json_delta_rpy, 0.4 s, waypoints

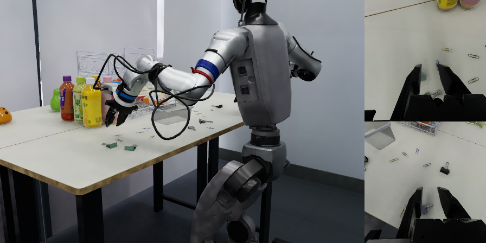R 192 -276 51, 69 24 -69, 38 -92 6, 31. L 290 305 59, 55 -1 -83, -17 -98 -10, 33. Camera -522 1077 351, 57 -78 -25, -81 -59 0

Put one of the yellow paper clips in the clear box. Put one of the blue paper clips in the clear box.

{"right": {"position": {"x": -66.5, "y": 35.7, "z": -15.1}, "rotation": {"roll": 3.9, "pitch": 1.0, "yaw": -8.9}}, "left": {"position": {"x": -0.1, "y": -24.8, "z": -20.8}, "rotation": {"roll": -3.7, "pitch": 14.5, "yaw": 5.8}, "grip": 0.38}}
